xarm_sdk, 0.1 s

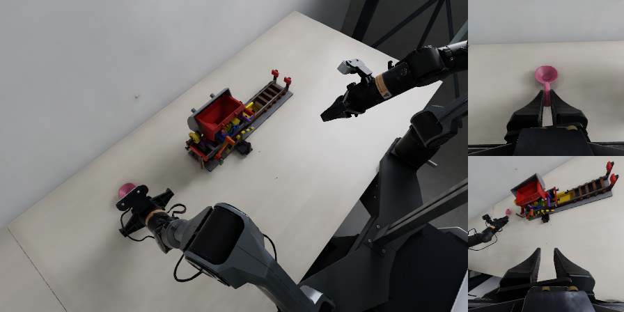R 222 -99 235, 53 33 -78, -11 -89 -45, 25. L 511 353 30, 82 -6 -57, -6 -100 1, 12. Camera 103 413 797, 34 -40 -85, -76 -65 0
right.set_servo_cartesian([222.4, -98.6, 234.5, -150.1, -25.8, -20.8])
right.set_gripper_position(216)
left.set_servo_cartesian([511.3, 353.0, 30.2, 179.0, -55.3, -2.6])
left.set_gripper_position(100)

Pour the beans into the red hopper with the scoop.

right.set_servo_cartesian([222.4, -98.6, 234.5, -149.9, -25.8, -21.0])
right.set_gripper_position(220)
left.set_servo_cartesian([510.0, 356.1, 28.7, 178.4, -56.4, -1.9])
left.set_gripper_position(0)
